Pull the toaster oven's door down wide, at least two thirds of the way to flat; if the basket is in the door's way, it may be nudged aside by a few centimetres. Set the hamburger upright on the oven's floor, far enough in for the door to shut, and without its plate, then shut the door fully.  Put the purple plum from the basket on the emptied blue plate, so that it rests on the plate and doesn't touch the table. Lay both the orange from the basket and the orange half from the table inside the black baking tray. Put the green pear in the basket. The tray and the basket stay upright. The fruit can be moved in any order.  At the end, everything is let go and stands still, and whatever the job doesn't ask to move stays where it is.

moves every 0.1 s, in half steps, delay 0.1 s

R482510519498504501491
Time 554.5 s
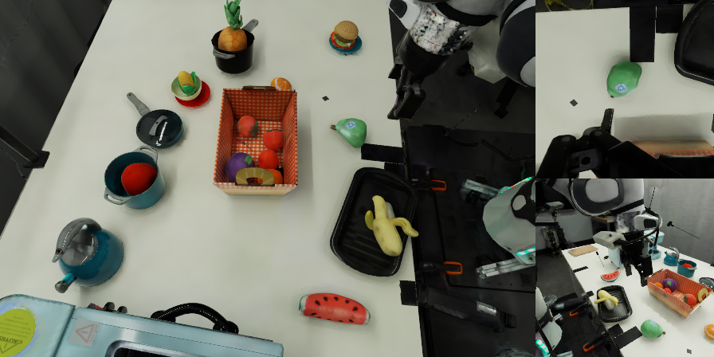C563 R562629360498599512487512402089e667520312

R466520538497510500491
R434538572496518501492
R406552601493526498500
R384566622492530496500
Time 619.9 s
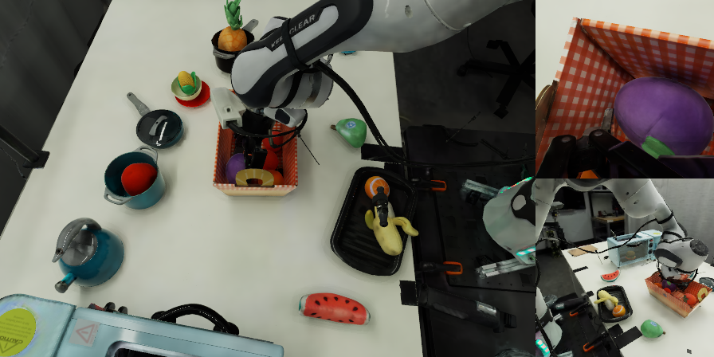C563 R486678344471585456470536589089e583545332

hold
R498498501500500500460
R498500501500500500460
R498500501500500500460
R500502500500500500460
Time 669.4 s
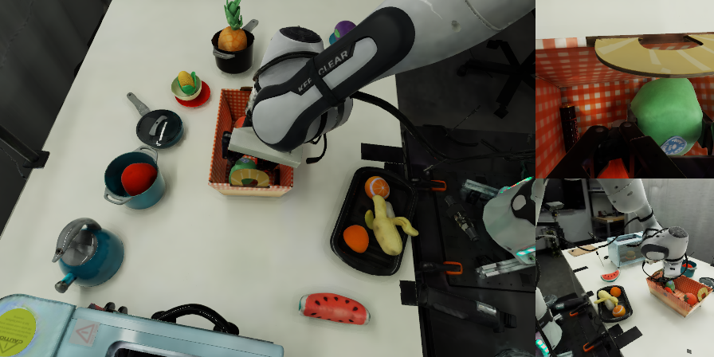C563 R488675342470593477405473513052e589538330

hold
hold
hold
R500500500500500500514
R500500500500500500513
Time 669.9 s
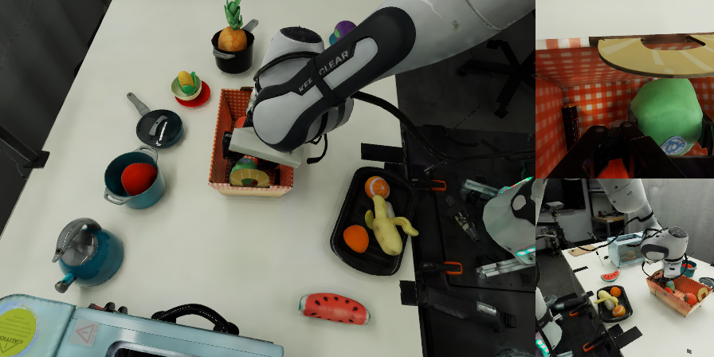C563 R488675342471593477405473513052e589538330

R500500500500500500513
R500500500500500500509
hold
hold
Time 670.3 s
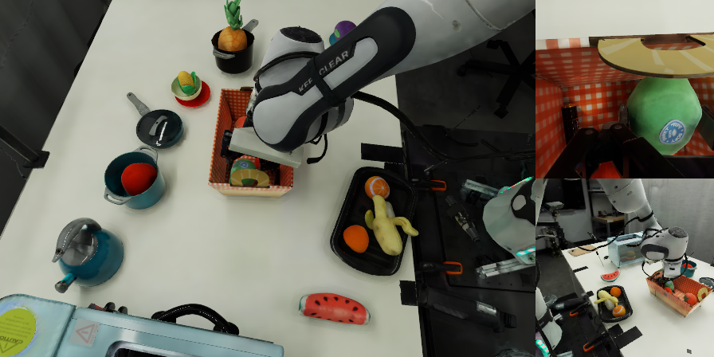C563 R488675342471593477405473513064e590538330

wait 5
R506478505
R514454512
R528412521
R544378532
R563356530
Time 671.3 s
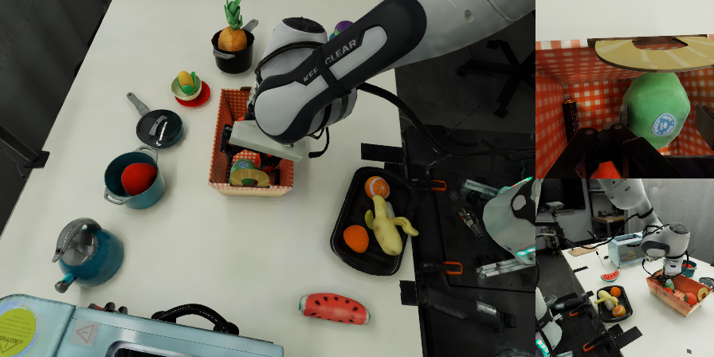C563 R489667344469592476405472513064e595534329

R576346525
R587352509
R592360496502504496500
R586382491504506495500
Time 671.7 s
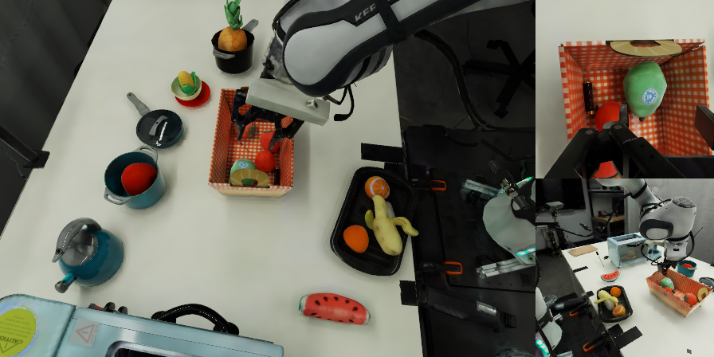C563 R498644346469592475405471512064e611524325

R577400489504506495500
R564426495504506495500
R550446500504506495500
R532470506505506496500
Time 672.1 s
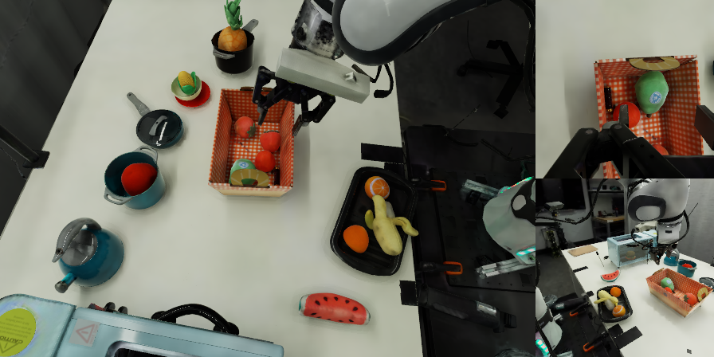C563 R508630343469592474405471512064e626518321

R518488511505506496500
R508500514504506495500
R504504515504506495500
R499502516504506495500
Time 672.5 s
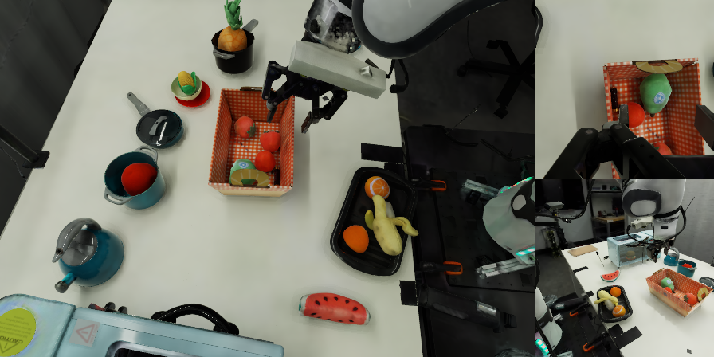C563 R510628343469591474405471512064e631518320

R499502516504506495500
R497500512505504496500
R494500509
R492498503
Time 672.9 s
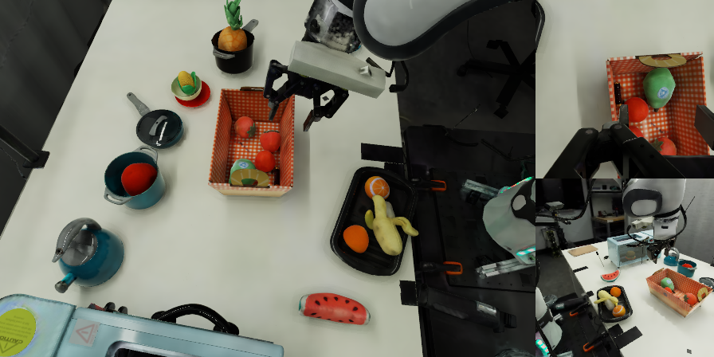C563 R511628344471593477405473513064e631518320

R491496502
R491498502
R493500500
R494502499
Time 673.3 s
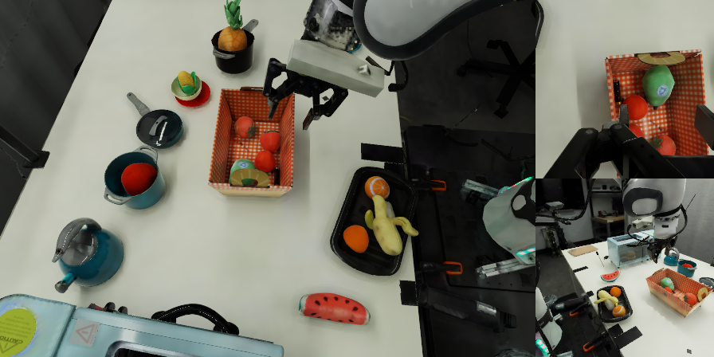C563 R510628345470593477405473513064e631518320

R494504499
R496504498
R496504498
R496504498
R496504501
R497504502
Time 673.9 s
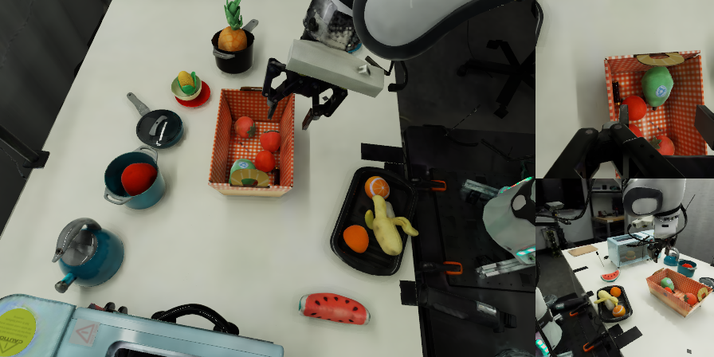C563 R510628344470593477405473513064e630518320

R497504502
R497504502
hold
hold
hold
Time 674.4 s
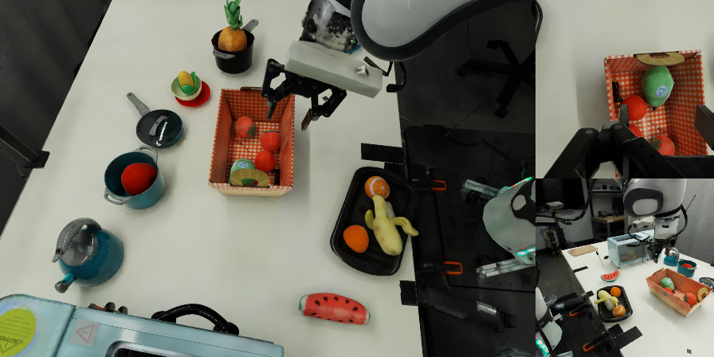C563 R510628345470593477405473513064e630518320

hold
hold
hold
hold
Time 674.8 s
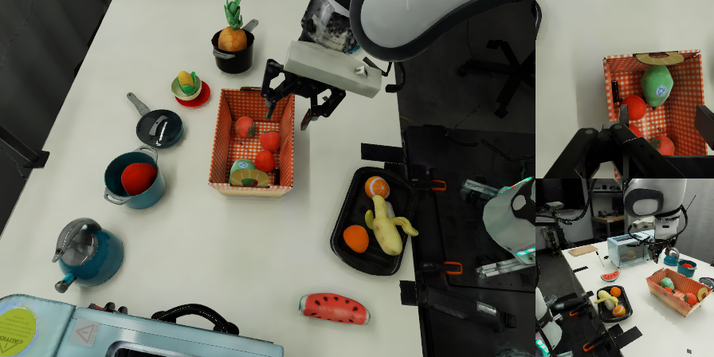C563 R510628345470593477405473513064e630518320

hold
hold
hold
hold
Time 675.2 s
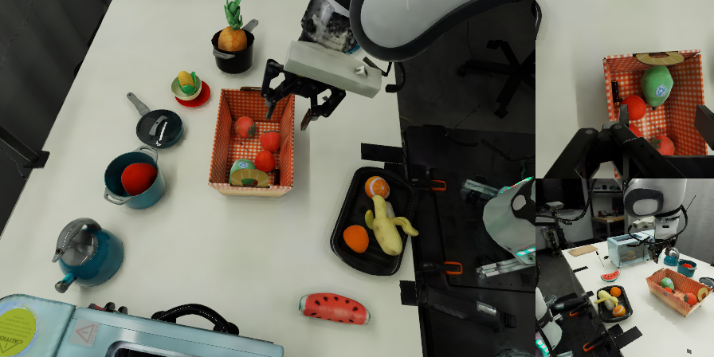C563 R510628345470593477405473513064e630518320

hold
hold
hold
hold
